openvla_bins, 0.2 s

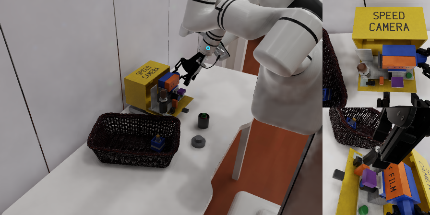R 65 -135 1196, -80 59 12, -60 -79 -9, 28. L 110 -107 1086, -31 64 70, 54 -49 69, 45. Camera 731, 0 -81 -58

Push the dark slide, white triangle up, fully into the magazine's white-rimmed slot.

126 130 126 128 128 128 0 128 128 128 128 128 128 182
